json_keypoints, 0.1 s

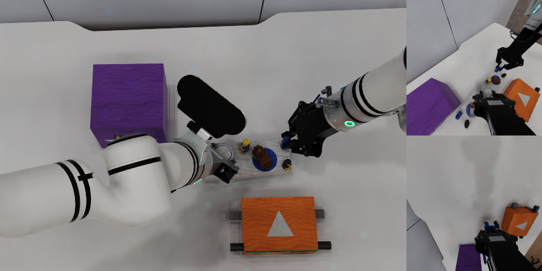R 423 -84 77, 1 42 -91, -100 3 0, 13. L 401 32 84, 28 -31 -91, -73 -69 1, 37. Camera 162 78 931, 31 -2 -95, -8 -100 0
{"right": {"points": [422.1, -134.1, 186.2, 439.5, -84.5, 77.0, 406.6, -83.5, 77.2]}, "left": {"points": [367.3, 69.2, 193.3, 380.7, 12.6, 84.5, 422.2, 52.0, 84.2]}}

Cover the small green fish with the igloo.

{"right": {"points": [422.0, -134.0, 186.2, 432.9, -84.2, 77.1, 412.9, -83.6, 77.2]}, "left": {"points": [367.5, 69.5, 191.5, 394.7, 25.9, 82.6, 409.2, 39.6, 82.5]}}
